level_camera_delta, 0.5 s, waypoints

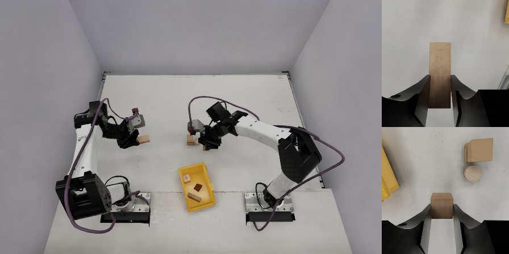R 76 876 405, -55 84 -2, 2 4 100, 30. L -232 795 394, 65 71 26, 38 -1 -92, 30. Camera 963, 0 87 50, 100 0 0

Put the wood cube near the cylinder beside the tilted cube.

R497515543504498505470 L500500500500500500470
